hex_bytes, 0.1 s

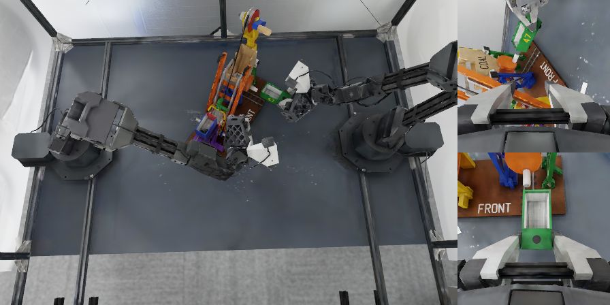R 164 903 463, -59 72 35, 53 1 85, 42. L 37 852 353, 29 52 80, 19 79 -59, 48. Camera 968, -1 95 30, 100 1 0

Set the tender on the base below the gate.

8037CC81780981480AFFF8008008008008008003DF
